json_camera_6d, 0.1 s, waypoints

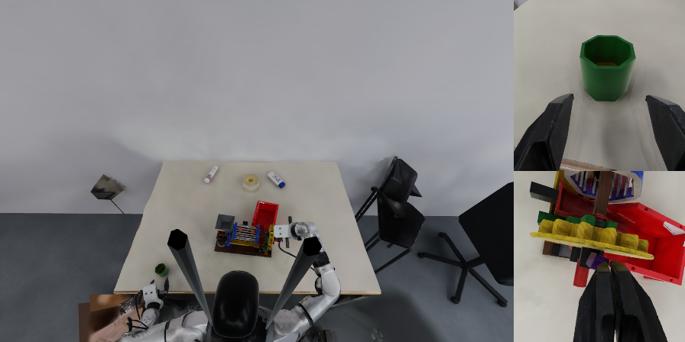R 94 271 911, -57 28 77, -4 -95 32, 0. L -430 488 926, -17 -45 88, 98 -13 12, 55. Camera 1061, 1 -65 -76
{"right": {"position": [0.094, 0.271, 0.911], "rotation": [-0.823, -0.148, -0.548, -0.041, -0.947, 0.319], "gripper": 0.000}, "left": {"position": [-0.430, 0.488, 0.926], "rotation": [-0.054, -0.882, -0.468, 0.985, -0.125, 0.122], "gripper": 0.055}}

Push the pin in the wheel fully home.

{"right": {"position": [0.094, 0.278, 0.918], "rotation": [-0.823, -0.151, -0.547, -0.041, -0.946, 0.322], "gripper": 0.000}, "left": {"position": [-0.429, 0.487, 0.927], "rotation": [-0.049, -0.880, -0.473, 0.985, -0.122, 0.125], "gripper": 0.056}}
